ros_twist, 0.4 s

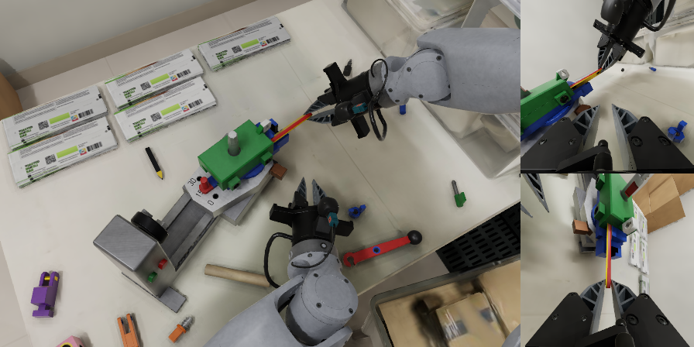R 502 -286 111, 45 57 -69, 76 15 63, 8. L 385 -215 85, 83 -44 -33, -53 -80 -28, 18. Camera 117 23 809, 41 -21 -89, -47 -89 0

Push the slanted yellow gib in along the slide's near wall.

right_twist: {linear: {x: -0.005, y: 0.017, z: 0.001}, angular: {x: 0.00, y: 0.00, z: 0.00}}
right_gripper: {position: 0.000}
left_twist: {linear: {x: 0.000, y: 0.000, z: 0.000}, angular: {x: 0.00, y: 0.00, z: 0.00}}
left_gripper: {position: 0.019}
